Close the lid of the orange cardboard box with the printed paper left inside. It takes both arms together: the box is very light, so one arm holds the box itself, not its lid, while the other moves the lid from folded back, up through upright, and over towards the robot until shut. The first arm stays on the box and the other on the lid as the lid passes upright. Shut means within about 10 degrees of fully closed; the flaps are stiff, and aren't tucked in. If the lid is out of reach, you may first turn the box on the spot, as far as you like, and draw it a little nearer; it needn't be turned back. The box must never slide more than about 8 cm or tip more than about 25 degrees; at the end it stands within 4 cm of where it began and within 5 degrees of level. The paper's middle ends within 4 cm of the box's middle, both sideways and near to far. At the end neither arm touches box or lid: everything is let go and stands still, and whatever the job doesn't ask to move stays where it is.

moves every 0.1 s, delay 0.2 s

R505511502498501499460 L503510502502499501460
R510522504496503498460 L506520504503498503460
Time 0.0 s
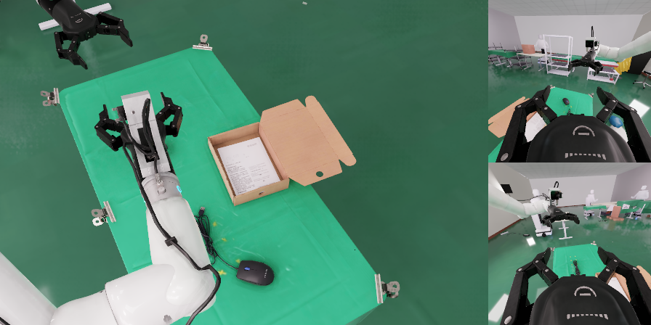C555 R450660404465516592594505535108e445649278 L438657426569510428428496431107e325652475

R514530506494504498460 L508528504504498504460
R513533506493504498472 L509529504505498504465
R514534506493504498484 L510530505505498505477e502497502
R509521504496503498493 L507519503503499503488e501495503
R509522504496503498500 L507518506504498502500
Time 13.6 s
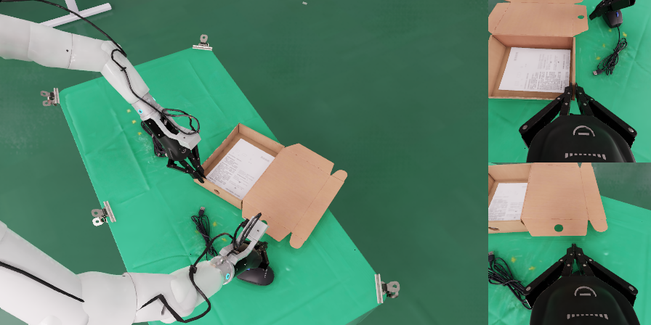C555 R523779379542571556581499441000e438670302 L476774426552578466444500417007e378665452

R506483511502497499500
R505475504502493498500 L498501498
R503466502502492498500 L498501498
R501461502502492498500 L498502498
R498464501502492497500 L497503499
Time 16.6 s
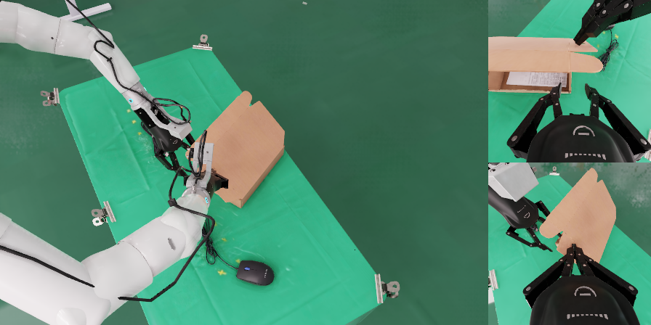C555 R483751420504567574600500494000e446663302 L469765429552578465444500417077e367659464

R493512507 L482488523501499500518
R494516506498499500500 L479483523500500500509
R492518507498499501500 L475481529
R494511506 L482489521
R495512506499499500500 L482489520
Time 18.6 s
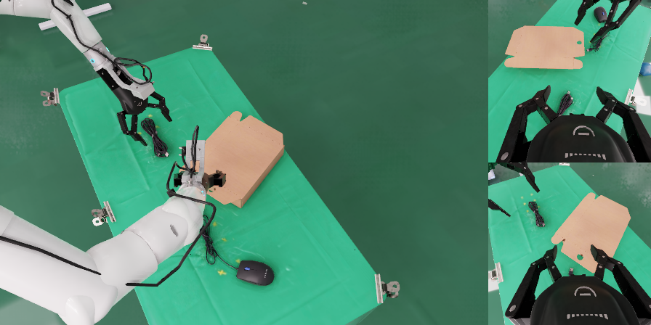C555 R477752420499570571600500502094e448662304 L446751449551578465444500417106e344647479

R500496490
R499497491
R499498492
R499498491
R499498491
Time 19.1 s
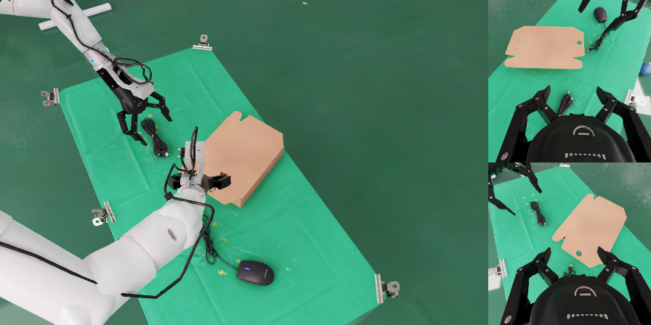C555 R477749416499571571600500502107e449660300 L446751449551578465444500417106e344647479

R499499493
R499500495
R499501497
R499501498
R499502498
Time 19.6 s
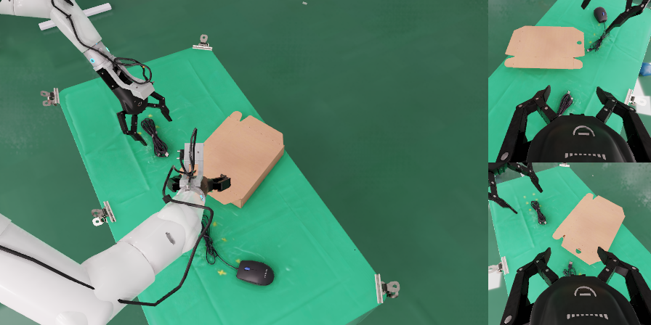C555 R477748414499571571600500502107e449659298 L446751449551578465444500417106e344647479

R499502498
R499502498
R499502498
R499502498
R499502498
R499501499
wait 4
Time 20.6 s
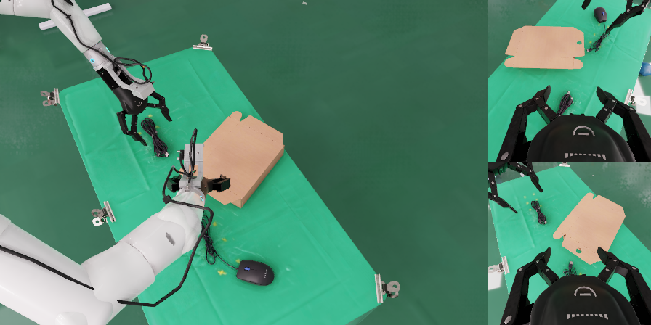C555 R477748414499571571600500502107e449659298 L446751449551578465444500417106e344647479

hold
hold
hold
hold
hold
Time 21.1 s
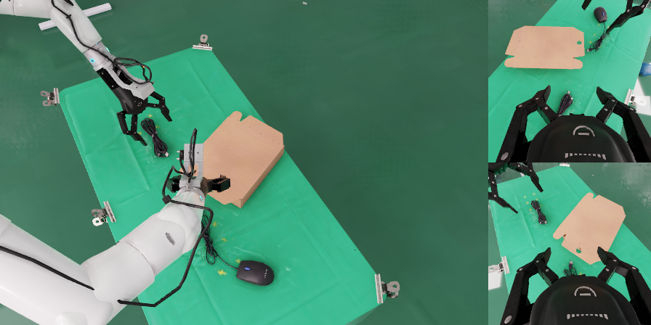C555 R477748414499571571600500502107e449659297 L446751449551578465444500417106e344647479

hold
hold
hold
hold
hold
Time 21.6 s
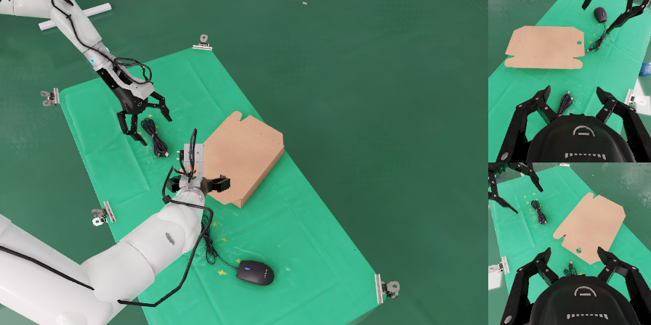C555 R477748414499571571600500502107e449659297 L446751449551578465444500417106e344647479

done
